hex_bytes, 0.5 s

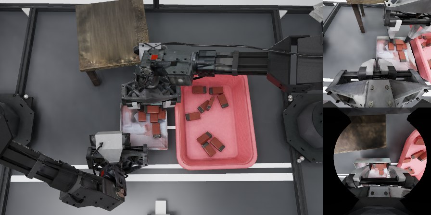R -24 732 222, 0 98 -18, 100 1 5, 56. L -110 741 140, -4 66 75, 100 0 5, 2. Camera 795, 1 96 29, 100 -1 0

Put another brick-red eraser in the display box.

7968896468328439AE312801801805805803804FFF
